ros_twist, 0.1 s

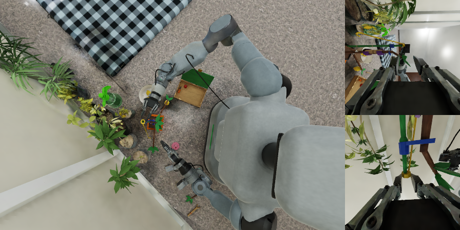R 447 -41 414, 26 95 15, -97 26 1, 24. L 332 58 417, 77 -64 0, 0 0 100, 39. Camera 286 -44 1251, 2 -6 -100, -99 -15 -1

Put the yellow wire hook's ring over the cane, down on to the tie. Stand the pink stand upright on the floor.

right_twist: {linear: {x: -0.002, y: 0.002, z: -0.026}, angular: {x: 0.00, y: 0.00, z: 0.00}}
right_gripper: {position: 0.000}
left_twist: {linear: {x: 0.000, y: 0.000, z: 0.000}, angular: {x: 0.00, y: 0.00, z: 0.00}}
left_gripper: {position: 0.040}
